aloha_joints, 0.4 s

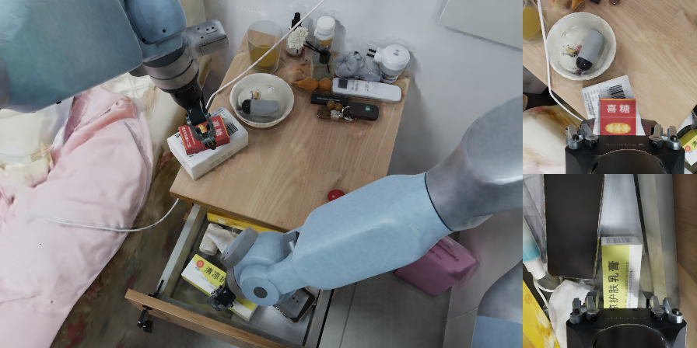R joints -135 -73 75 116 -57 17 -27, 332 38 -103, 14 29 -95, -84 54 4, 59. L joints 112 84 -56 -73 -99 32 43, 577 62 72, 5 -17 -98, -94 -34 1, 71. Camera 120 -25 791, 46 -2 -89, 0 -100 2
[1.948, 1.458, -0.975, -1.276, -1.724, 0.559, 0.757, 0.69, -2.352, -1.280, 1.301, 2.032, -1.000, 0.304, -0.467, 0.57]

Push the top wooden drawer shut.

[1.931, 1.454, -0.973, -1.278, -1.717, 0.563, 0.778, 0.70, -2.336, -1.276, 1.307, 2.046, -0.987, 0.311, -0.466, 0.58]
